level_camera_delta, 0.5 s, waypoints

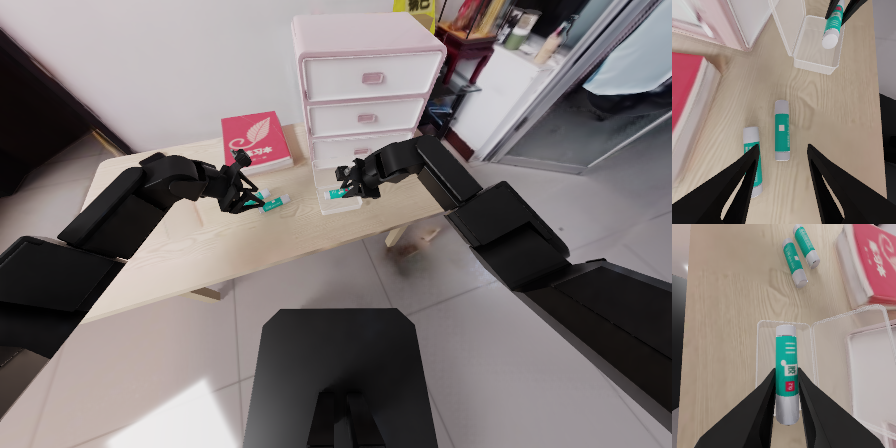R 31 422 351, -62 77 14, -21 -33 92, 24. L -211 410 322, 55 77 32, 49 1 -87, 54. Base. Camera 483, 1 87 50, 100 -1 0

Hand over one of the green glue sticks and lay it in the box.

R500500500500500501490 L499506498499499500501 B500500500
